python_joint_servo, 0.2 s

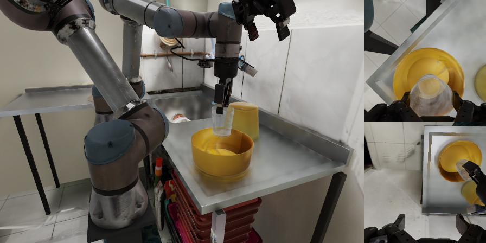R joints 45 -127 110 -95 -69 -42, 376 -347 438, 50 0 -86, -2 100 -1, 88. L joints 26 -75 92 -106 -90 -18, 376 -177 211, 0 0 -100, 71 71 0, 75. Camera 8 -755 442, 33 87 -38, 94 -35 0
right.servo_j([0.780, -2.218, 1.918, -1.651, -1.208, -0.735])
right.gripper.move(0.088)
left.servo_j([0.459, -1.312, 1.602, -1.854, -1.571, -0.318])
left.gripper.move(0.075)

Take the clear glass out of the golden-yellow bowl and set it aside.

left.servo_j([0.483, -1.358, 1.657, -1.861, -1.571, -0.309])
left.gripper.move(0.035)
